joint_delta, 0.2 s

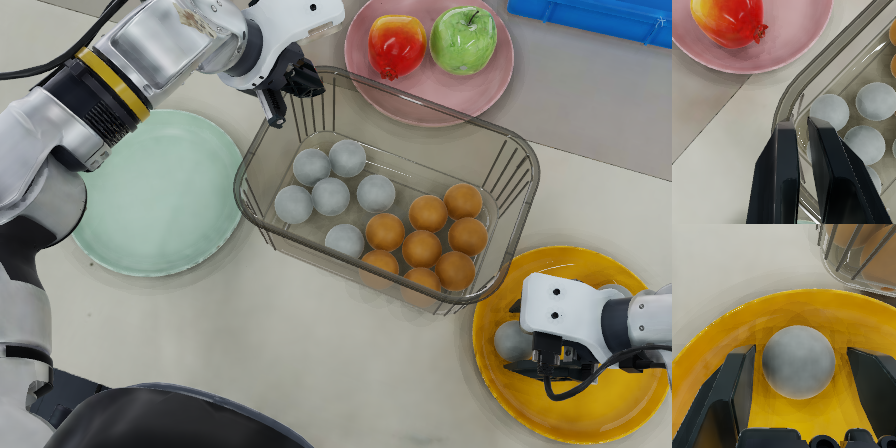R joints -57 -69 72 23 36 -17 70, 261 -159 32, -11 60 -79, 99 16 -2, 51. L joints -83 45 -60 36 -50 52 -43, 414 97 122, 39 -46 -80, -75 -66 1, 7. Camera 68 -43 695, 35 12 -93, 33 -94 0

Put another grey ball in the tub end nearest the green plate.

R507517507512484492490501 L500500500500500500500493
